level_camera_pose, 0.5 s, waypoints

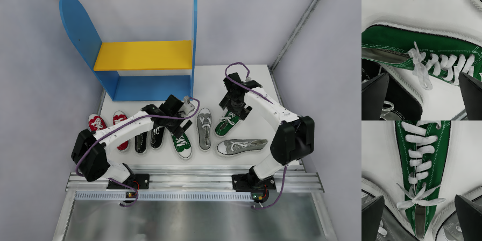R 249 742 437, 25 91 32, 77 1 -63, 86. L -43 744 355, 36 87 34, 66 2 -75, 86. Camera 859, -2 88 47, 100 3 0
R562686359525591532577501437086 L489686339536587534566502425086

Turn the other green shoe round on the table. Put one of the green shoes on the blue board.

R563687358528591531577498436086 L484682335489567573599503512086
